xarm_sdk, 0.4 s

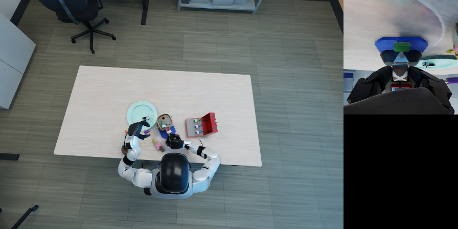R 265 25 72, 73 40 -55, -48 88 -1, 23, tips -9 67 130, -9 96 128, -47 41 57. L 260 165 219, 12 -59 -80, 99 3 13, 42, tips 5 58 124, 5 109 130, 45 46 56. Camera 65 16 1132, 32 1 -95, 8 -100 1
right.set_servo_cartesian([265.2, 24.7, 71.7, -179.4, 56.8, -150.7])
right.set_gripper_position(204)
right.move_thumb(-9.1, 66.7, 129.8)
right.move_index(-9.4, 95.8, 128.1)
right.move_middle(-47.3, 40.7, 57.2)
left.set_servo_cartesian([259.9, 165.0, 219.2, 170.8, 36.1, 86.2])
left.set_gripper_position(382)
left.move_thumb(4.9, 57.9, 124.0)
left.move_index(4.7, 109.2, 130.4)
left.move_middle(45.0, 46.1, 56.3)

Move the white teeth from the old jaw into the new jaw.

right.set_servo_cartesian([224.1, -4.0, 74.5, -179.8, 52.5, -145.3])
right.set_gripper_position(0)
right.move_thumb(-9.1, 66.9, 129.7)
right.move_index(-9.5, 96.2, 128.2)
left.set_servo_cartesian([259.8, 102.3, 220.5, 170.6, 26.8, 68.9])
left.set_gripper_position(446)
left.move_thumb(4.8, 58.4, 123.9)
left.move_index(4.6, 108.7, 130.3)
left.move_middle(45.0, 46.1, 56.2)
